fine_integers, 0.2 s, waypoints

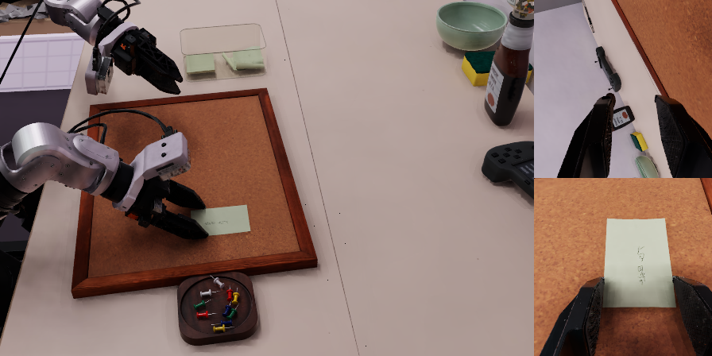R 344 -155 23, 79 3 -62, 5 -100 2, 50. L 315 44 109, 73 -57 -38, -16 40 -90, 29. Camera 396 -746 592, 5 76 -65, 100 -8 -1
34425,-15497,2331,-28210,-886,-13728,4978,31541,4435,10897,-7452,20777,-12469,2863

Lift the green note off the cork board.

34329,-14880,4620,-28195,-895,-13589,4456,31511,4410,10904,-7442,20773,-12478,3000
